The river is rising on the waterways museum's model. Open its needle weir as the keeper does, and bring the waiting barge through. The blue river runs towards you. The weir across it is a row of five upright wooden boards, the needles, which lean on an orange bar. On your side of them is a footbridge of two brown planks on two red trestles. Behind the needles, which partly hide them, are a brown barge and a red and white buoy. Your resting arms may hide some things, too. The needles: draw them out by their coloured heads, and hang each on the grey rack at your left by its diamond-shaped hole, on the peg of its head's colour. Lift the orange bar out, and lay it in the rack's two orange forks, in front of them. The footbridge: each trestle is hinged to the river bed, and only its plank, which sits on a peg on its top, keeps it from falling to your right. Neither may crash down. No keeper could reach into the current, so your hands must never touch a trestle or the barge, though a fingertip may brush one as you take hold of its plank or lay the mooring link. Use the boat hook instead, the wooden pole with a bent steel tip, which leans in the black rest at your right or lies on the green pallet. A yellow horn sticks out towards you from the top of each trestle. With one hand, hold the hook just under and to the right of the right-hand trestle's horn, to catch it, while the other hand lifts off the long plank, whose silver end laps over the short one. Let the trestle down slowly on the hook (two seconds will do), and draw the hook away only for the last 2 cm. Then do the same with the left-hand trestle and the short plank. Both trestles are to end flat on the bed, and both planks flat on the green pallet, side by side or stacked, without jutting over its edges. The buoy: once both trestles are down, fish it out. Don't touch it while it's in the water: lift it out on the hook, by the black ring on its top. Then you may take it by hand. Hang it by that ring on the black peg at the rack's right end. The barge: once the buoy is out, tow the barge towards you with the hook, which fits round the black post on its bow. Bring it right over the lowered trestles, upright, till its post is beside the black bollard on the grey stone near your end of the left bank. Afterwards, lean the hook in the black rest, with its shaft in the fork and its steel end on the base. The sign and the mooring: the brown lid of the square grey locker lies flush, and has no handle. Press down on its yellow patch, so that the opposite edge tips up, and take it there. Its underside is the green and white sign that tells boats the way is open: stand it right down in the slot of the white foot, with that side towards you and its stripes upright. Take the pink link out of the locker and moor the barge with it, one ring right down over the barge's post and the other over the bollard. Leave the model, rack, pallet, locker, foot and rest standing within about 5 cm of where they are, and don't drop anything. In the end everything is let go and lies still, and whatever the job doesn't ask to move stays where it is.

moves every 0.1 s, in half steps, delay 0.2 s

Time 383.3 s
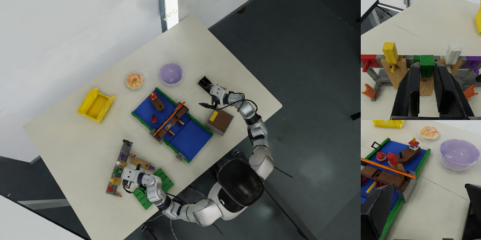C573 R526762362415542530533498595082e590757317 L431769272412540527530500596012e492772231

L499502494
hold
hold
hold
hold
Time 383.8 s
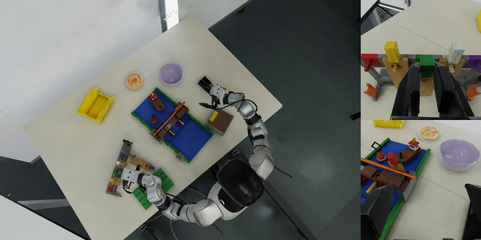C573 R526762362415542530533498595082e590757317 L431769271412540526529501596012e491771230

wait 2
L492504502500502498490
L484508504501504498490
L477508508
L473504509
L477504508
L481506507
L489504505498500500519
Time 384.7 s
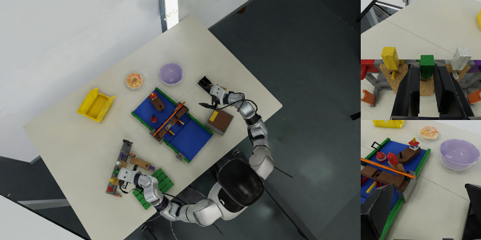C573 R526762362415542530533498595082e590757317 L427771273413541528531500595012e490770230

L495504503498500500519
L498502500500500500514
hold
hold
hold
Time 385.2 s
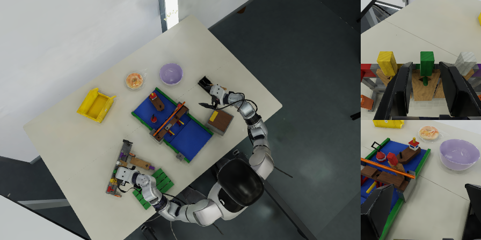C573 R526762362415542530533498595082e590757317 L425772273413541528531501595030e490770230

hold
R527500508500500500477 L526484496
R553500516500500500477 L551468489
R569498522500500502468 L574464533504510507500
R569494522500500502478 L578470575505516513500
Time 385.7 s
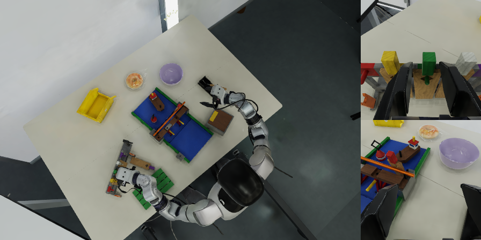C573 R530763363415543531533498594062e592757316 L428769272413541527529501596030e491770232

R543492514501500504489 L578476615507522519500
R518492508 L575476630506522523500
R502494501 L582482630506522523500
L592488630505524519500
L604496621501528514500
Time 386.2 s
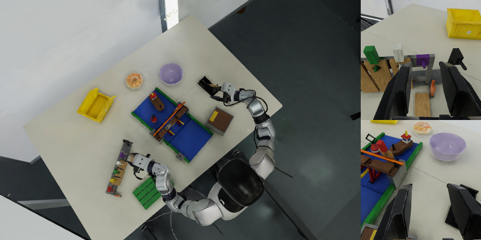C573 R538762366415542531533498594041e598756315 L445764294413528541543500590030e496774241

L611498615499530511500
L618502609498532507500
L621502606497532505500
L623504604497532503500
L623504604497532503500
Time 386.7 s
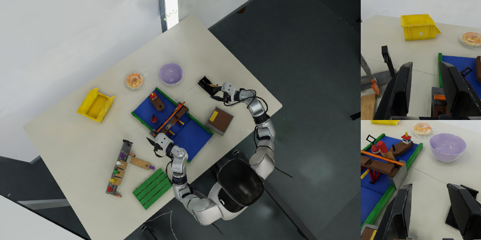C573 R538762366414542531533498594041e598756315 L468763319423522559561503579030e502773253

L622504602497532503500
Re500498500 L580502565497522503500e530484536
L582502566497522503500
Re500498500 L556498544499516502500e516484525
L573508560499520502500
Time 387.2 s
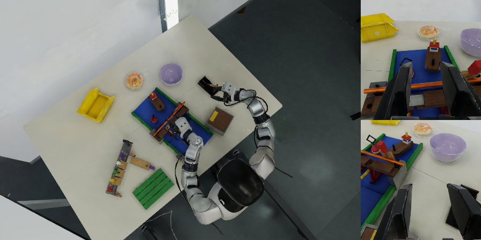C573 R538762366414541530533499594041e598756315 L490764338436523573576506565030e509769264

Re500498500 L547508540500514502500e509484518
Re500500500 L535504526500510502500e501486514
L549506541502514501500
L545528547500514498500
Re500500500 L531528534500510498500e514488513
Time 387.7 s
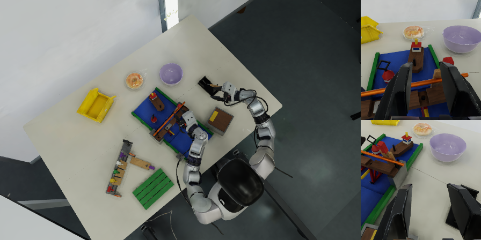C573 R538761366414541530533499594041e598755315 L496766345440522577580508560030e511767267

L505534521
L510516516
L511506512
L516490508505504503500
L516488506
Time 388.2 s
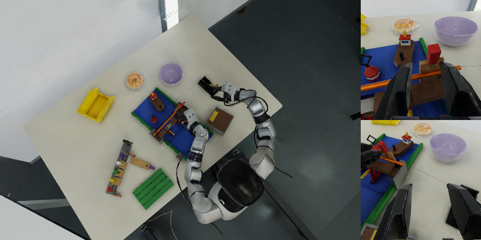C573 R538762366414542530533499595041e598755315 L498774350443524578582507557030e513765269

L518488506
L518490506
L514490505
L507492504
L505494503
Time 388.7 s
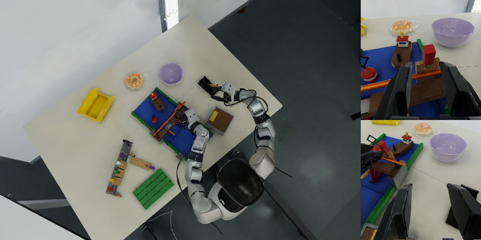C573 R538762366414542530533499595041e598755315 L500773350444523580583507556030e513765269

hold
hold
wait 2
L492504510
L484508520499498502500
L477512524
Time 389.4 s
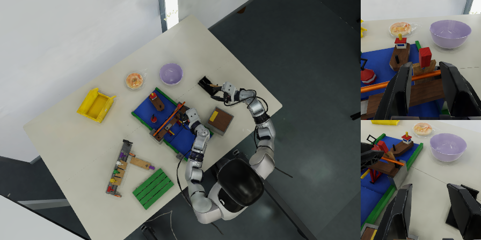C573 R538762366414542530533499595041e598755315 L500772351444522580583507556030e514764270

L475516525
L481514515
L489510505
L493506498500500498477
L498502499500500500477
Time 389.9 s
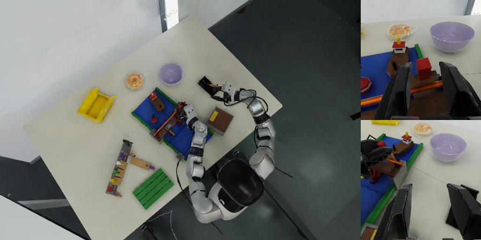C573 R538762366414542530533499595040e598755315 L497774356444522580582508556030e515760273

L498502499500500500488
L496504499498498500493
L498502499500500500493
L498502499500500500493
L497486505492500494490
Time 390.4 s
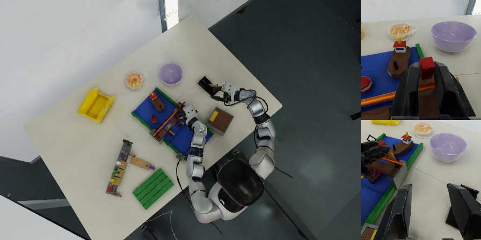C573 R538762366414542530533499595040e598755315 L497774356443522580582508556014e514759274

L492470510485498491490
L500428506489498490490
L507402496494500491490
L497392470499496494490
L477394448499488494490
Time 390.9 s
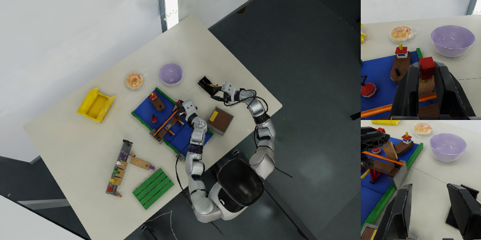C573 R538762366414542530533499595040e598755315 L496760356444528578582508557014e512756275

L440438416500478494490
L417474397503474495490
L401494384503470495490
L405490383505470497490
L405492383505470497490e487540464
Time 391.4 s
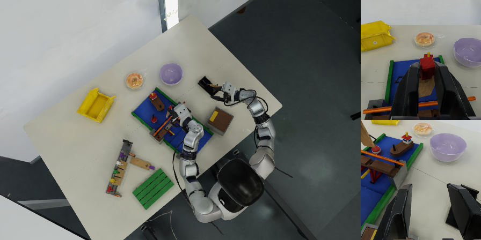C573 R538762366414542530533499595040e598755315 L482751339431530566571507570014e506757272

L403496384505468497490e492536467
L396496379503466497490
L391498377503466497490
L405504375503472495490
L417508374503478495490
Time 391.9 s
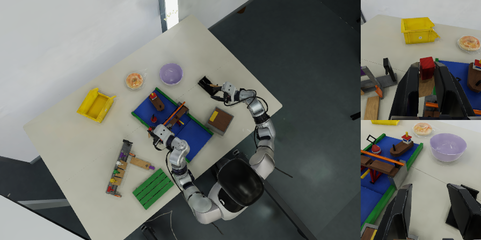C573 R538762366414542530533499595040e598755315 L459751312417530547550503586014e501766263

L430512367501484496490e481518457
L439514363499488496490e472518437
L446516359499492496490
L449516362500494498490
L453516367501496498490
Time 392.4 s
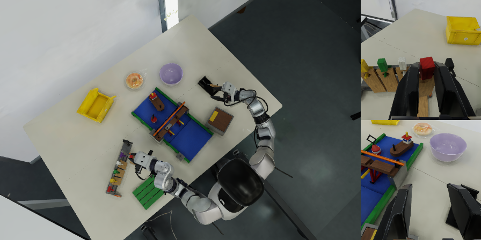C573 R538762366414542530533499595040e598755315 L442754280411533532535503594014e495769249

L450514366501494498490
L447530394502496493490
L443548419502496491490e514494391
L448558455500494490490e515494418
L454558489498498492490
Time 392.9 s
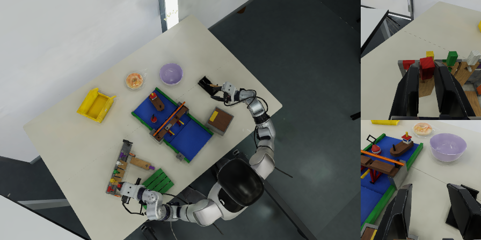C573 R538762366414542530533499595040e598755315 L431762254412538528531502595014e491770227

L473536509
L484516496
L494500493
L496500491
L498500490
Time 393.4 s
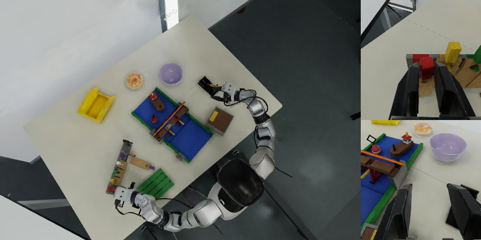C573 R538762366414542530533499595040e598755315 L425769253413542528531501595014e493770219

L498498490
L498498492
L499500496
hold
hold
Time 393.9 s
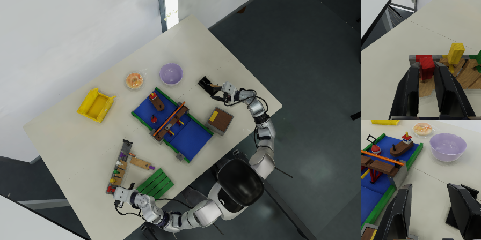C573 R538762366414542530533499595040e598755315 L425769252413542526530502595014e493769217

hold
L497500503502518500490
L495500505502536500490
L489498507502534500490
L486498510504526501490
L480500511504514501490
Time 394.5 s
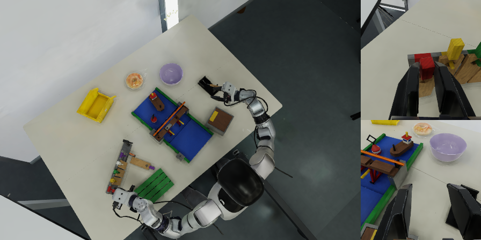C573 R538762366414542530533499595040e598755315 L424770252419543540544502590014e493767213

L475504506
L477506506
L481510505
L491508504500502498517
L497506503500502498517
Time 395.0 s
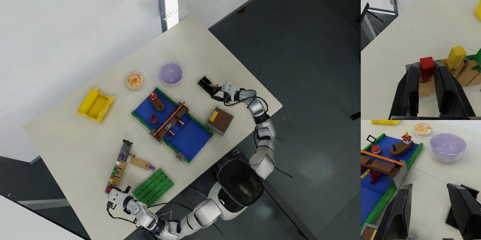C573 R538762366414542530533499595040e598755315 L420770254421541545549500587016e491763211

L500504500500500498512
hold
hold
hold
hold
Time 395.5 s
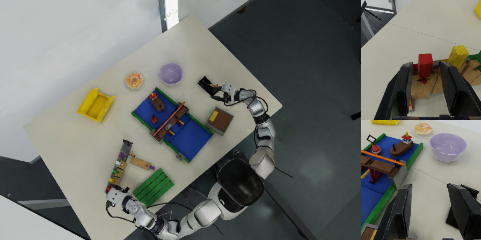C573 R538762366414542530533499595040e598755315 L420771255422542546550500586029e491763210

L521482486499500502500
L543466475
L555472499484524510500
L551490524467546516500
L541506541454558522500
L533512550452560524500
L529518552452562524500
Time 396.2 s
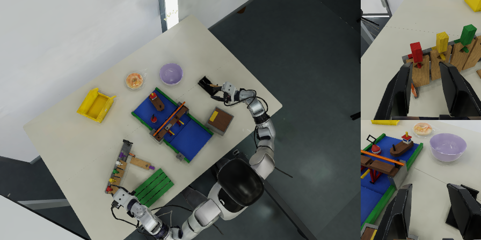C573 R538762366414542530533499595040e598755315 L429768255428545553566519573029e492758204

L529520549452562524500
L529522542450560525500
L530524538450560525500
L533526533450560523500
L532526529450560523500
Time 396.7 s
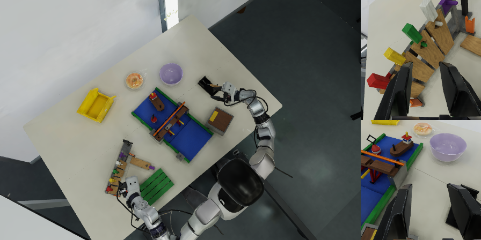C573 R538762366414542530533499595040e598755315 L436772267451558565583554515029e489744202

L533526525450558523500
L533526525450558525500
L536528520449558525500
L537532516448558523500
L539536509446558522500
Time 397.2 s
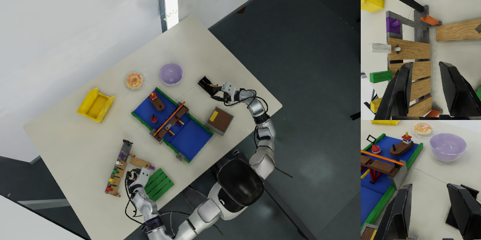C573 R538762366414542530533499595040e598755315 L444775274467572561567564461029e485735206

L543540506444558522500
L543542500442558525500
L544538502442560525500
L544532502445560526500
L544530502445560526500
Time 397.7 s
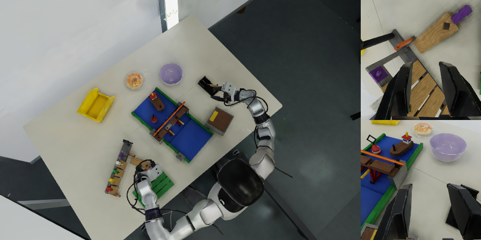C573 R538762366414542530533499595040e598755315 L454780278477588542526547416029e481735213

L545528499445558526500
L546526501447560526500
L539534501452554524500
L533542500456550521500
L515554501472530513500
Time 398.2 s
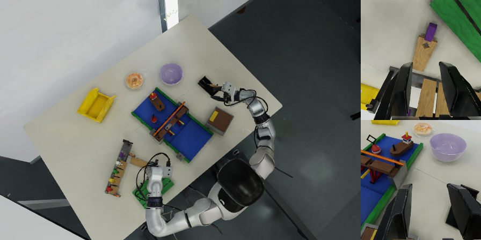C573 R538762366414542530533499595040e598755315 L465785280474595517476511404029e477741222

L495560503487512507500
L488542503e500504510
L493518504e498494507
L497504503
hold
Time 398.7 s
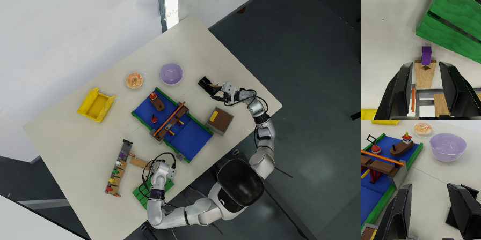C573 R538762366414542530533499595040e598755315 L466795280469595509463497407029e477744228

L501498504
L501498504
L499498504
L499498504
hold
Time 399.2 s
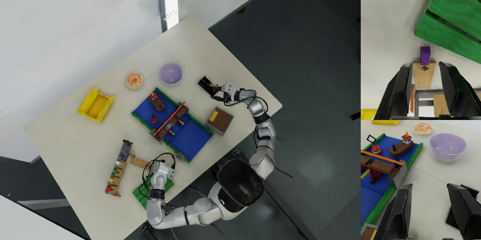C573 R538762366414542530533499595040e598755315 L466795280469595509463497407029e477744228

hold
hold
L497510503
L490520502
L486526501
L485530498
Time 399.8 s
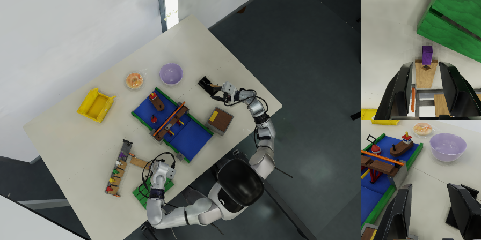C573 R538762366414542530533499595040e598755315 L466796281470595510463499407029e477744228

L487528497
L489528497
L493520496
L495512495
L497506495498500500477
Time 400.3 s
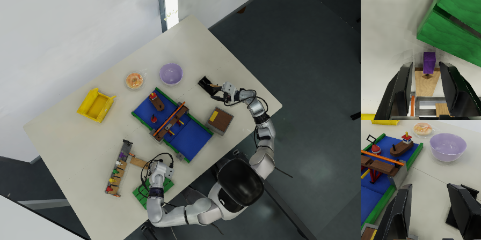C573 R538762366414542530533499595040e598755315 L463801281470595510463498407029e477746229

L497504497498500500477
L499504496498500500489
L499504496498502500495
L499504496498502500495
L499502496498500500495
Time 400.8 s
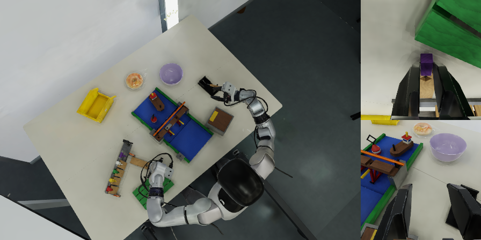C573 R538762366414542530533499595040e598755315 L463801281470595510463498407012e477746229

L506488492
L514474488
L525444484
L529420485506500499490
L525410486529500491490
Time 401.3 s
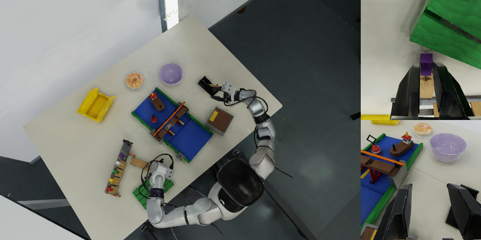C573 R538762366414542530533499595040e598755315 L464798279469595509463496407012e478742225

L523410492553498483490
L516422500572498476490
L516430517584500473490
L512432522588498472490
L507432521590496472490
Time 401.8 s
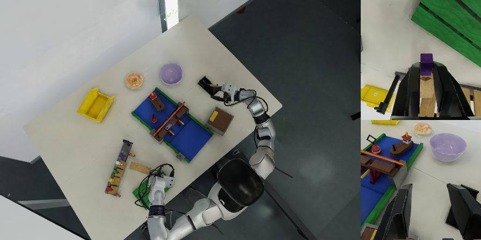C573 R538762366414542530533499595040e598755315 L467782273479589540469532411012e483727212

L503442514587490468490
L497450503584486465490
L487456497580480464490
L480458493575476463490
L478462493572472459490
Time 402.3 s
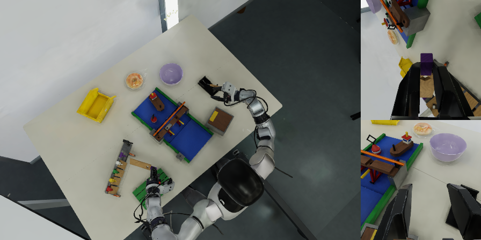C573 R538762366414542530533499595040e598755315 L468769277492548587487586451012e490715208

L476464494570470458490
L472468495568468456490
L470472495565466453490
L468476496560462450490
L466478496557460449490
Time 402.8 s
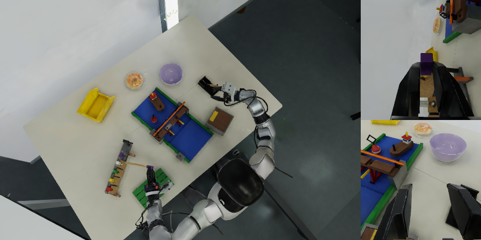C573 R538762366414542530533499595040e598755315 L464761278477496597526596510012e485724208

L465484500553458446490
L467488502550458442490
L466490504545454439490
L465490507540452438490
L463498509533452434490
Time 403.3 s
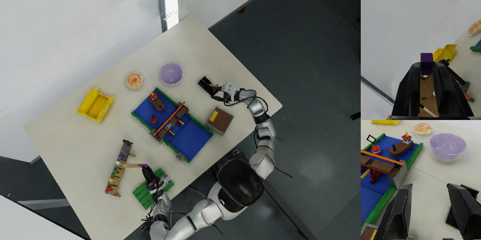C573 R538762366414542530533499595040e598755315 L458758279446478581549570552012e482734210

L463504509529452433490
L466510511524452430490
L468514512519454427490
L467516510519454427490
L467516510519454427490
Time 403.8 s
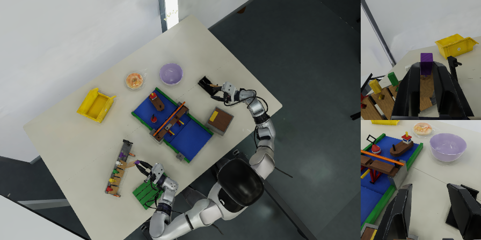C573 R538762366414542530533499595040e598755315 L450758282414498551549527583012e479740217

L459528518512464439490
L451538527507472453490
L450544531503484470490
L450540533500492484490
L466520519500498494490
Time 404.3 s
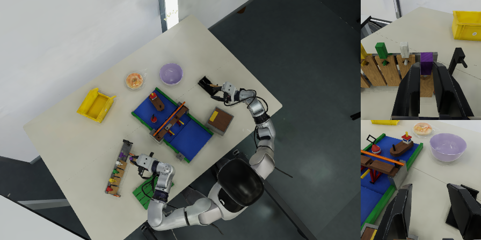C573 R538762366414542530533499595040e598755315 L443765288410533529532502595012e477744227

L482506509
L495494503
L496492501
L499492502
L499492502
